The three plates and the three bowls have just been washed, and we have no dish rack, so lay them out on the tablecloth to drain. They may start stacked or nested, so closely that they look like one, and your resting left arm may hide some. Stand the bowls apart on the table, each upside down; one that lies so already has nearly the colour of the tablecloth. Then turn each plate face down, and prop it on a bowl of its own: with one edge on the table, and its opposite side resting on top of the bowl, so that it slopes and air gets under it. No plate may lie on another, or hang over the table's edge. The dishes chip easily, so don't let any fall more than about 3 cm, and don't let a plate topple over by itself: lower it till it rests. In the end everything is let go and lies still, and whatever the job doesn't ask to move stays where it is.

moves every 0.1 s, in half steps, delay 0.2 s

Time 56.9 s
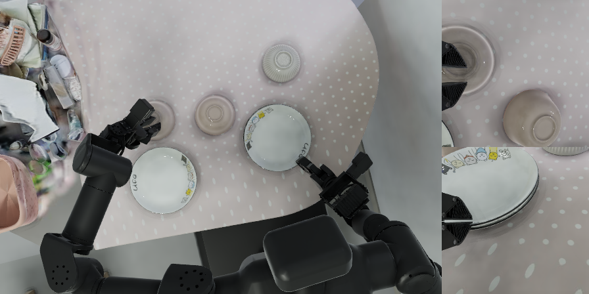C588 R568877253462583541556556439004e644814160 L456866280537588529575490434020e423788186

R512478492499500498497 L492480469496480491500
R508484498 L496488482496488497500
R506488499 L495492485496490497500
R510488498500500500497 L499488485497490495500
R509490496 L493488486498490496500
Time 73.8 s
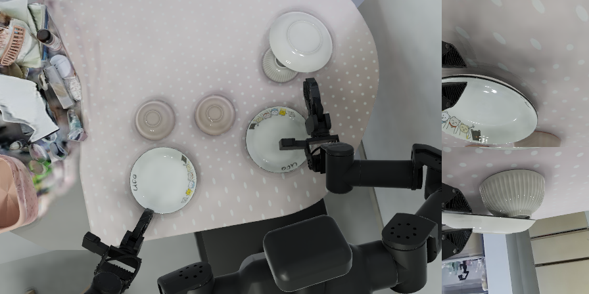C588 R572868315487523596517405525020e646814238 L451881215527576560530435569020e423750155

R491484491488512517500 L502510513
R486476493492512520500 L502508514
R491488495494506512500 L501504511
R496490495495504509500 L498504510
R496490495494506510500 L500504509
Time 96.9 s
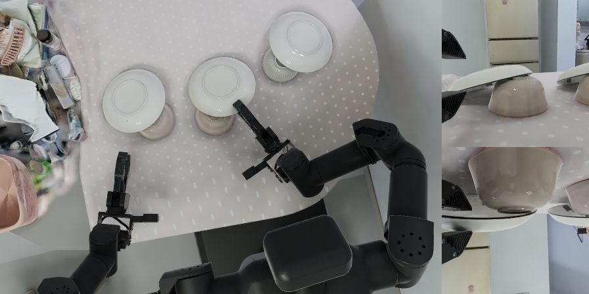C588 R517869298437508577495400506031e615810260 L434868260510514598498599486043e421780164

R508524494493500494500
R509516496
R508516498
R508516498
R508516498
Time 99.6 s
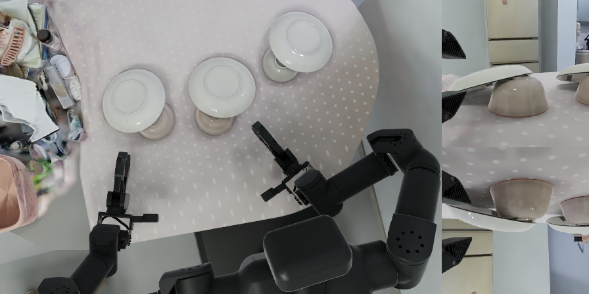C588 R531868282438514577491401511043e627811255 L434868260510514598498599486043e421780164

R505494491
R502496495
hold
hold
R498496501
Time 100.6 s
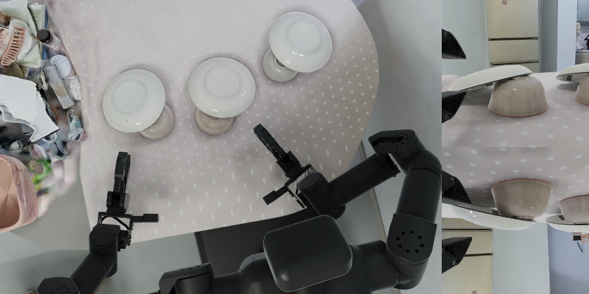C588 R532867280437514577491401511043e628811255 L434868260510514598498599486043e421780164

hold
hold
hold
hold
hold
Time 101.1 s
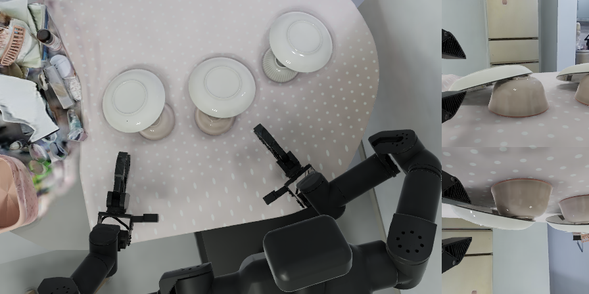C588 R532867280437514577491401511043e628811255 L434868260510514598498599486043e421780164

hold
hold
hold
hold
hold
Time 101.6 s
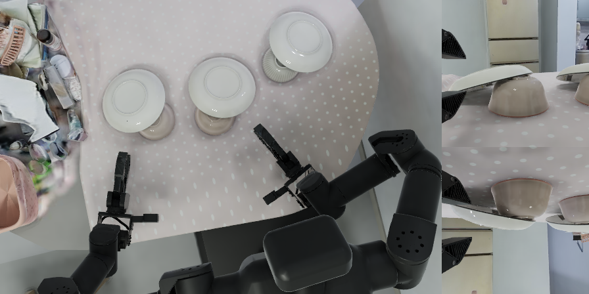C588 R532867280437514577491401511043e628811255 L434868260510514598498599486043e421780164

done
